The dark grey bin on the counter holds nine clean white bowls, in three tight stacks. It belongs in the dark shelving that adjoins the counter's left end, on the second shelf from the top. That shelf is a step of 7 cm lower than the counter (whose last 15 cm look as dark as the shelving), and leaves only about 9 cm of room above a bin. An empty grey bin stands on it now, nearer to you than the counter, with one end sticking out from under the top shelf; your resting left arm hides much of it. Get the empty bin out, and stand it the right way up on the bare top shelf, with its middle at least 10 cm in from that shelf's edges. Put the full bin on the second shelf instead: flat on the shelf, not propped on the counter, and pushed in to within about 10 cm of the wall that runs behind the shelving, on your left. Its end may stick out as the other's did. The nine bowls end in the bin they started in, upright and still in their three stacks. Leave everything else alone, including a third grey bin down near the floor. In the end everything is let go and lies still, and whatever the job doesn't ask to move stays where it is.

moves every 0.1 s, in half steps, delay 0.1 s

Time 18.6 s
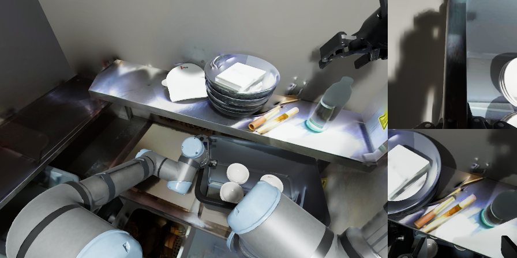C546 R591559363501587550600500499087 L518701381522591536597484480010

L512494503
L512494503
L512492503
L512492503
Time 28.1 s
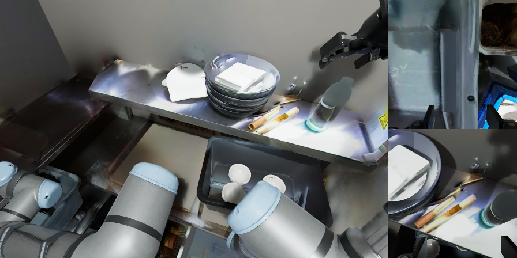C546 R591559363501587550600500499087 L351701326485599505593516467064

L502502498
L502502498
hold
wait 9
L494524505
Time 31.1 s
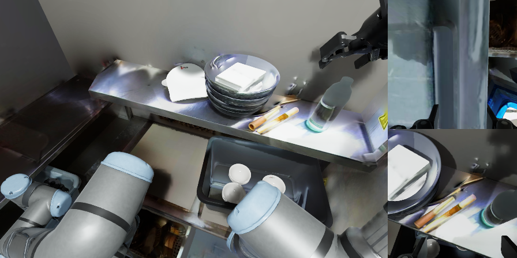C546 R591559363501587550600500499087 L350720327485599506593516467040

L500498500500500500460
L500496500500500500474
L500496500500500500476
L500496500500500500482
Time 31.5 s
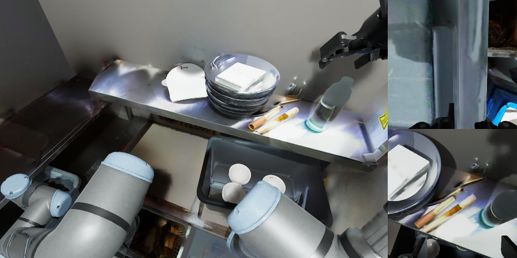C546 R591559363501587550600500499087 L351720327486599505593515467010

L498496500500500500490
L500484500498500500490
L502472500498500498490
L506462499498500496490
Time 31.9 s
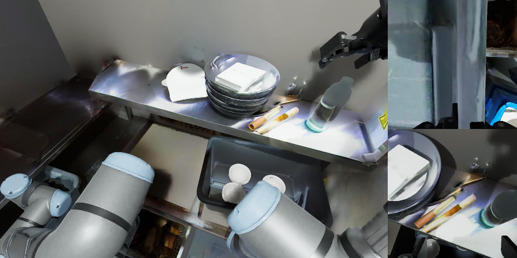C546 R591559363501587550600500499087 L351719327486599505593515467010

L506458499
L506454499498500496490
L506452499497500494490
L506450497497500494490
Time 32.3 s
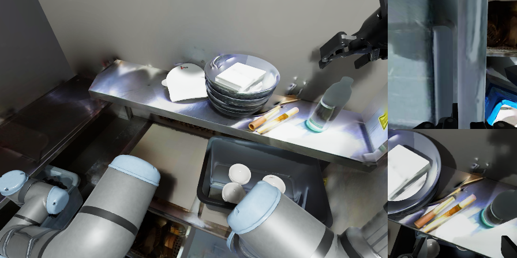C546 R591559363501587550600500499087 L352714327488599504594512467010

L506448497497500494490
L506448497497500494490
L508448497499500494490
L506454499
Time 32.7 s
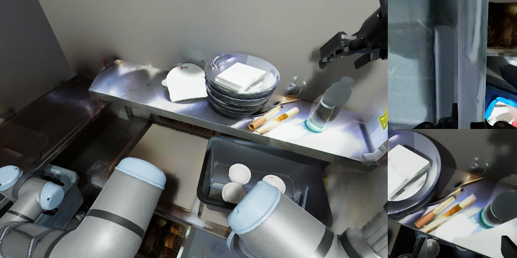C546 R591559363501587550600500499087 L353709326492600503594509467010

L508456503500500496490
L511456509500500496490
L513456513497500494490
L516454516
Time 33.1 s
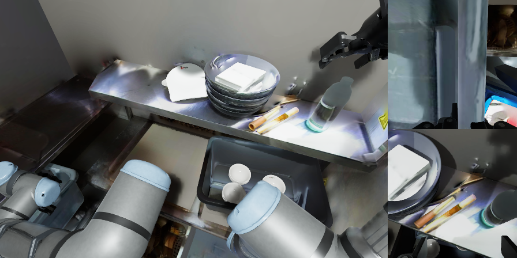C546 R591559363501587550600500499087 L355704327494600502594506467011

L516452516497500494490
L516452516
L518452516497500494490
L516456516
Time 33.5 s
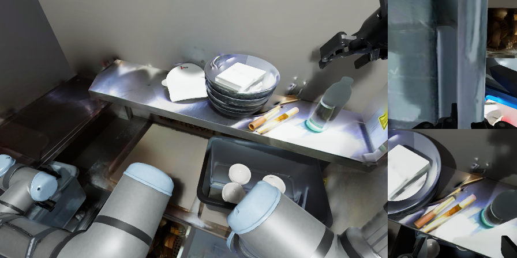C546 R591559363501587550600500499087 L357699328497600501594503467012

L519464522
L519470528
L522476534500498498490
L524480538
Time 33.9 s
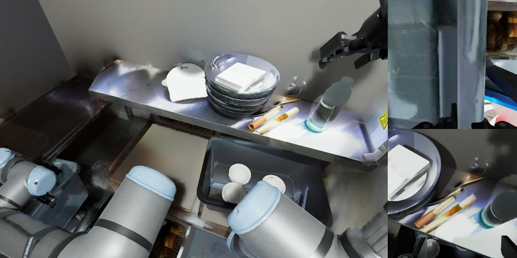C546 R591559363501587550600500499087 L360695331499600500594501467012

L525482540
L525484540
L525486542500498498490
L525486542
